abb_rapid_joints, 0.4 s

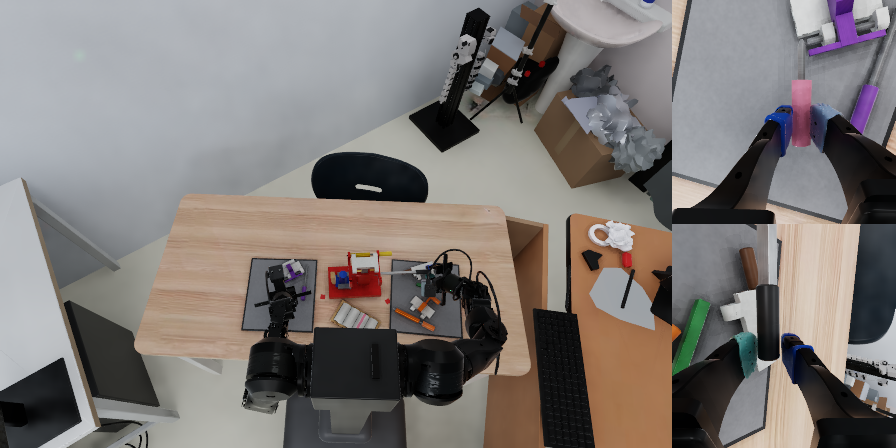R joints 36 44 -58 36 -27 3 40, 352 -244 68, 61 48 -63, 70 4 71, 15. L joints 4 -14 7 93 -15 23 50, 277 208 61, 49 13 -86, 26 -97 0, 12. Camera -111 17 1246, 47 2 -88, 2 -100 -2
T_ROB_R: MoveAbsJ [36.2,43.8,-58.2,36.3,-27.5,2.8,40.1], vmax, fine, tool0;
T_ROB_R: g_MoveTo 14.6;
T_ROB_L: MoveAbsJ [4.3,-14.4,6.7,93.2,-15.4,23.1,49.9], vmax, fine, tool0;
T_ROB_L: g_MoveTo 12.5;

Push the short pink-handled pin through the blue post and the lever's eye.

T_ROB_R: g_MoveTo 0.0;
T_ROB_L: MoveAbsJ [3.4,-15.6,8.6,97.2,-15.1,22.4,54.9], vmax, fine, tool0;
T_ROB_L: g_MoveTo 0.0;
